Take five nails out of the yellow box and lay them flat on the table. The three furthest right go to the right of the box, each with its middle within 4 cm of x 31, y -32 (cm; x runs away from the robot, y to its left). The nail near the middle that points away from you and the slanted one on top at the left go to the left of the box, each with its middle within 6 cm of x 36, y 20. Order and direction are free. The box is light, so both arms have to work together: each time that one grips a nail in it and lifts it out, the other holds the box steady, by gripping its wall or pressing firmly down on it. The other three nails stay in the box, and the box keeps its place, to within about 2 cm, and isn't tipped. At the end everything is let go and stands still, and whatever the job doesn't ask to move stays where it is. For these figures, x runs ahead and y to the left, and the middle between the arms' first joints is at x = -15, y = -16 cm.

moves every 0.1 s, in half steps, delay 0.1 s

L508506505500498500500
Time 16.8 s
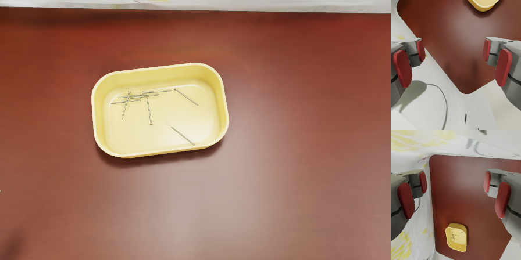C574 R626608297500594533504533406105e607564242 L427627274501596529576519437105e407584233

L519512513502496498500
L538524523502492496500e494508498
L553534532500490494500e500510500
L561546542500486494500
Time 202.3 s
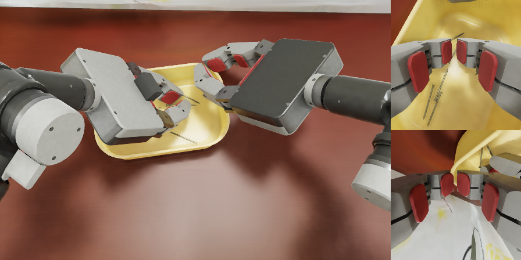C574 R510678332446571545437500422009e606606240 L498689318545585527551500414017e433607233

L505502492497496508500
L506500494496496506500
L505500492496494504500
L504500494496494504500
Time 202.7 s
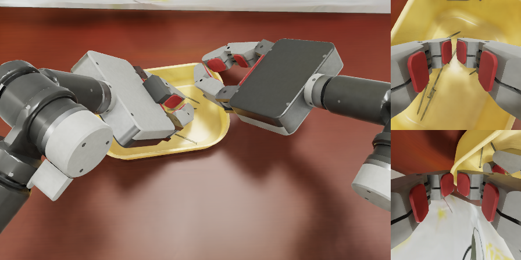C574 R510678332446571545437500422009e606606240 L499689316539588526555500417017e436607233

L504502496498496504500
L506500494498498502500
L504500494498498502500
L504500498
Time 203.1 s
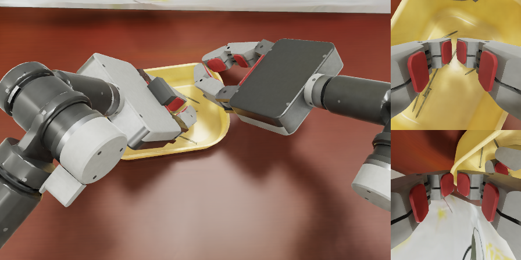C574 R510678332446571545437500422009e606606240 L500689315537589526558500418017e438606233

L504502496
L502500496
L500496498
L500494500
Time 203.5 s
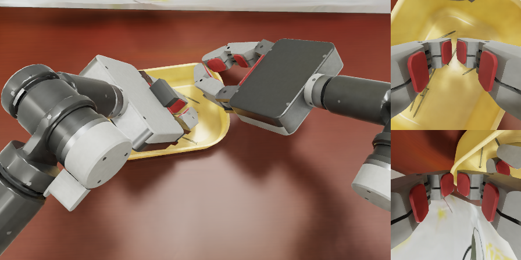C574 R510678332446571545437500422009e606606240 L501689314536590526558500418017e439606233

L500490502498498502500
L500486502496496504500
L500490502
hold
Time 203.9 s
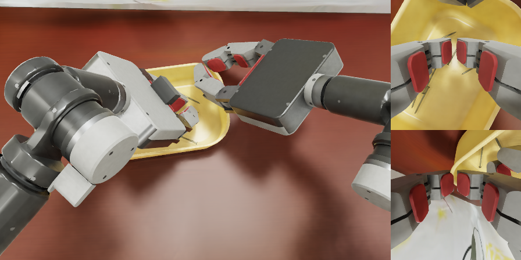C574 R510678332446571545437500422009e606606240 L501687314534590525559500419017e440604234

hold
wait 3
L498500500502502502500
L498500500502504504500
L496498502502510506500
